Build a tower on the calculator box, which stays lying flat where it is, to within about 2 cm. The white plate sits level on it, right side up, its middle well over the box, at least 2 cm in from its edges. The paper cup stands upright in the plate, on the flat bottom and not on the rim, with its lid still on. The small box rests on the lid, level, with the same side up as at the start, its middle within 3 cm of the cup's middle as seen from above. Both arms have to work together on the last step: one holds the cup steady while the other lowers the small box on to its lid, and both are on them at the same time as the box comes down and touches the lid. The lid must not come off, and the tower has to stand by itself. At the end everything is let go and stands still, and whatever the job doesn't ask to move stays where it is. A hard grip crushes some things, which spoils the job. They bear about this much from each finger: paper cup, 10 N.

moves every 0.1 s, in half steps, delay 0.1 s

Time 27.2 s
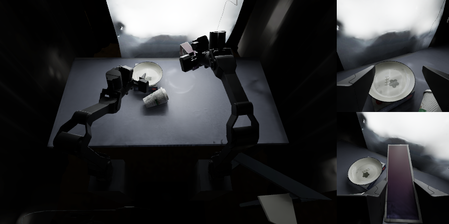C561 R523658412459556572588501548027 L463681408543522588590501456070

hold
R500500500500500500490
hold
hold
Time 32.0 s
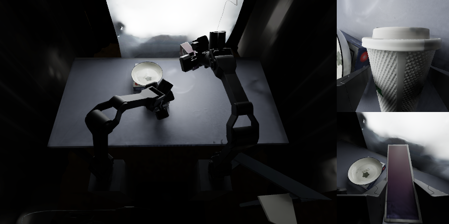C561 R523658412460556573588501548027 L484722391505584554534549420076

R500500500500500500504 L500504500
L498500501500500500495
hold
R502500499500500500490 L500494500
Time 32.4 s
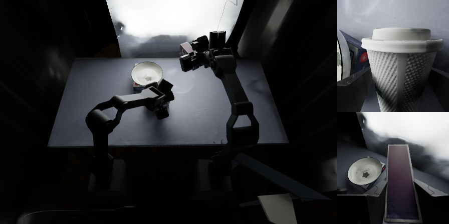C561 R523658412460556573588501548027 L484722392505584554534549420073

L500490500
R500502500500500500504 L499470503
L499456503500498500500
L500426516502494499500
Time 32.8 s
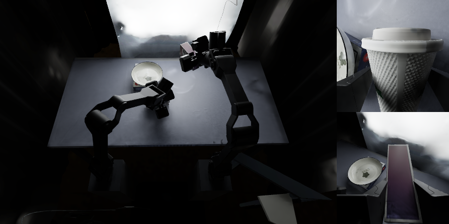C561 R523658412460556573588501548027 L484717392505584554534549420073

R500500500500500500490 L497404529501492497500
L499396544501494497500
L497402554500494500500
R500500500500500500504 L499422557500496500500
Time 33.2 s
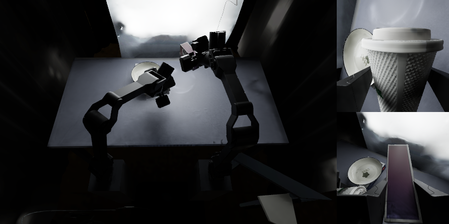C561 R523658412460556573588501548027 L484698400503584554538549422073

L498436556500496500500
L500456541
R500500500500500500490 L501470527
L500488513
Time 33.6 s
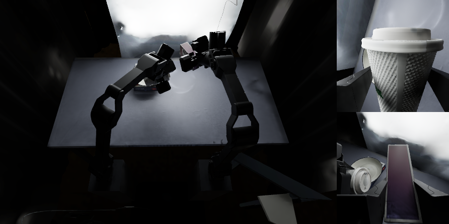C561 R523658412460556573588501548027 L484689409502584554540549422073

R500500500500500500504 L500496504
hold
hold
R497500499500500500490
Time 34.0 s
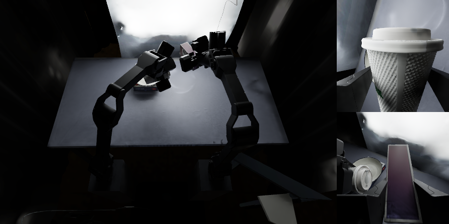C561 R523658412460556573588501548027 L484689410502584554540549422073

R500500500
hold
R500498500500500500504
hold
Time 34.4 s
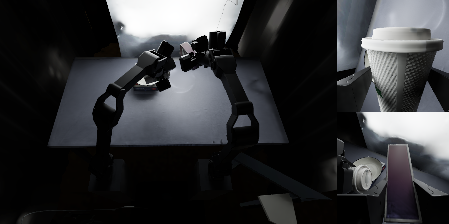C561 R523658412460556573588501548027 L484689410502584554540549422073

hold
R500500500500500500490
hold
R500502500500500500504 L501498502
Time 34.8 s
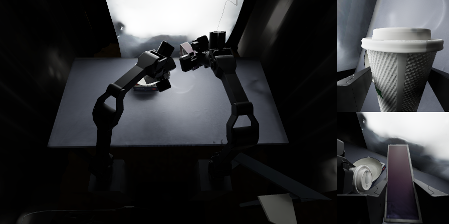C561 R523658412460556573588501548027 L484689410502584554540549422073

L501502506502498499500
L503504514506496494500
R500500500500500500490 L504508520509494491500
L507512526510492490500
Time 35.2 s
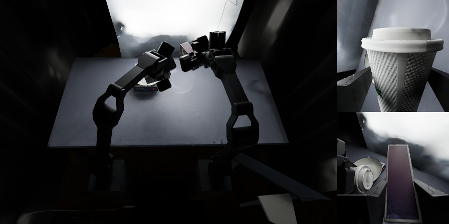C561 R523658412460556573588501548027 L485690412503582557542550424073

L506510531512490489500
R500500500500500500504 L508512536515490485500
L508514539515490482500
L505514543516488480500
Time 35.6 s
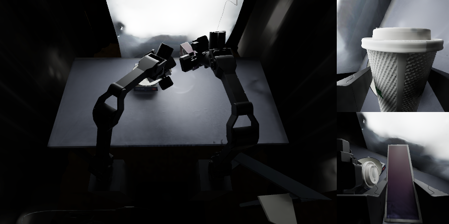C561 R523658412460556573588501548027 L487692419507576565552553433073

R500500500500500500490 L503514544518486479500
L502514542520486478500
R500500500500500500504 L500510541522486477500
L497510540522486474500
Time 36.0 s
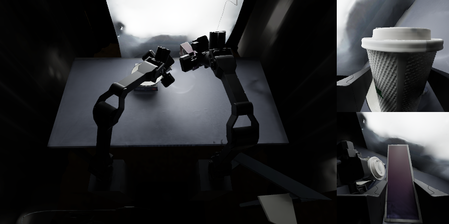C561 R523658412460556573588501548027 L487695427511565575566552445073

L494510540524486473500
R500500500500500500490 L491506534524486473500
L487504530523486471500
L485500526525486470500
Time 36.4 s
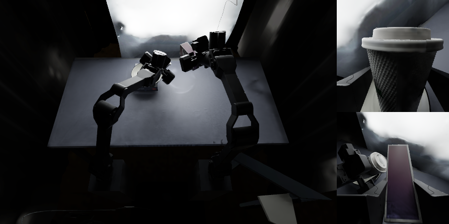C561 R523658412460556573588501548027 L486696434513549586580546461073

R500500500500500500504 L482500521525488470500
L480496518523490471500
L477494512523490471500
R500500500500500500490 L476494506523490471500
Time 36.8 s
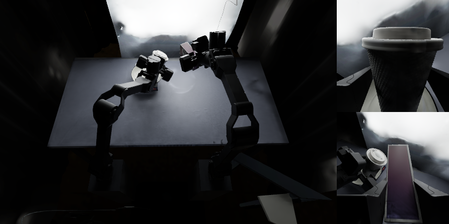C561 R523658412460556573588501548027 L482696439514531594591534475073

L475490500524492473500
R500500500500500500504 L473490496522492474500
L471488493522494474500
L472488490521494475500
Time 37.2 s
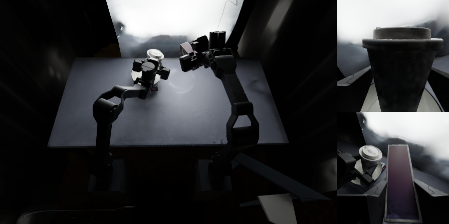C561 R523658412460556573588501548027 L477694438512513598597520485073

R500502500500500500490 L473488488520496478500
L474488487519496481500
L478490485515496482500
R500500500500500500504 L477492487512496484500
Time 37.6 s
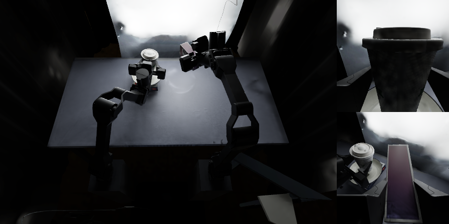C561 R523658412460556573588501548027 L472691436510498599599508490073

L482492487511498487500
L485494490510498490500
R500500500500500500490 L489496492508500493500
L493496495
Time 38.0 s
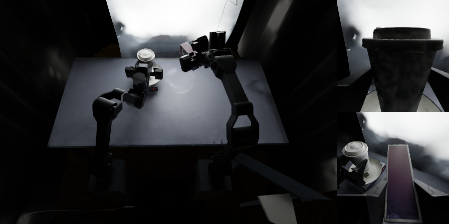C561 R523658412460555573588501548027 L469689434508491599600501492073

R500500500500500500504
hold
hold
R500500500500500500490
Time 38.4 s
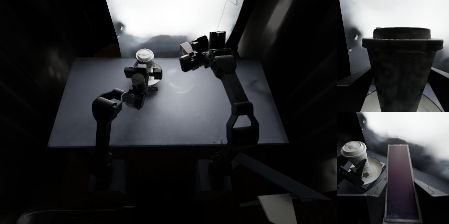C561 R523658412460555573588501548027 L469689434508490599600501492073

hold
L500504500
R500500500500500500504 L502508499
L500508500
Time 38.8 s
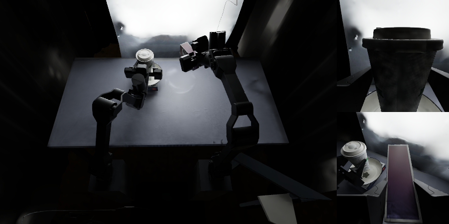C561 R523658412460555573588501548027 L469689434508490599600501492073

L500510500
R500500500500500500490 L500510500
L500510500
R500500500500500500504 L500510500
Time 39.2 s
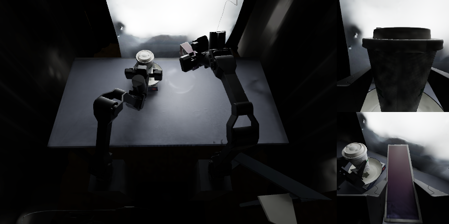C561 R523658412460555573588501548027 L469691434508490599600501492073

L500510500
L500506500
R500500500500500500490 L500504500
L500506500
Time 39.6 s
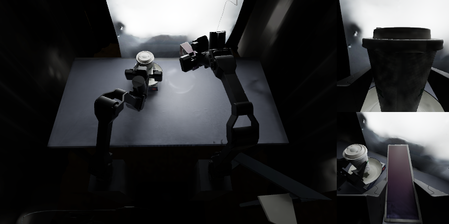C561 R523658412460555573588501548027 L469692434508490599600501492073

L500510500
R500500500500500500504 L500510500
L500506500
L500506500
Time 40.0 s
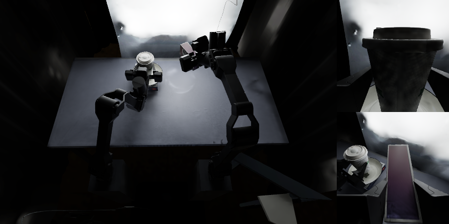C561 R523658412460555573588501548027 L469694433508490599600501492073

L500510500
R500500500500500500490 L500510500
L498510501
R500500500500500500504 L500504500
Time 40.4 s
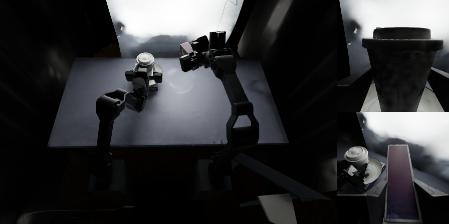C561 R523658412460555573588501548027 L469696433508490599600501492073

L498504501
L500508500501500497500
R500500500500500500490 L498508501
L501510502
